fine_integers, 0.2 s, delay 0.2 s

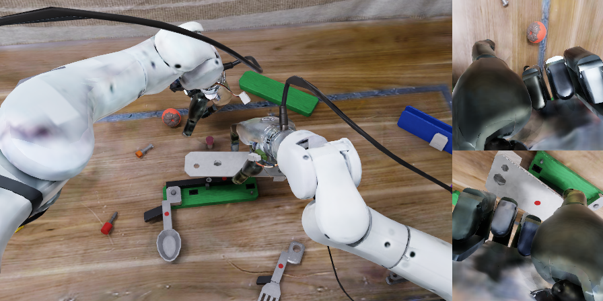R 530 -59 105, 5 26 -96, -99 16 -1, 52, tips -15 -129 247, -14 -193 248, 5 -144 145, 30 -140 147, 46 -147 132. L 667 14 78, 8 57 -82, 80 -53 -29, 64, tips -53 129 237, -52 204 234, -22 150 141, 1 149 140, 15 160 128. Camera 29 42 881, 57 -9 -82, -15 -99 0
52978,-5896,10480,-18929,22270,2402,5201,-1495,-12897,24720,-1423,-19310,24824,471,-14396,14534,2980,-13956,14666,4637,-14718,13242,66652,1433,7816,-23297,-11301,-4566,6438,-5321,12853,23675,-5183,20441,23413,-2176,14975,14149,90,14898,14034,1518,15989,12812

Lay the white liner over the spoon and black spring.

53341,-1735,8097,-20037,21417,2500,809,-1492,-12896,24720,-1420,-19302,24824,471,-14396,14534,2980,-13956,14666,4632,-14728,13236,66642,1437,7810,-23325,-11281,-4563,6609,-5305,12898,23675,-5152,20359,23416,-2177,14976,14148,90,14898,14034,1517,15990,12811
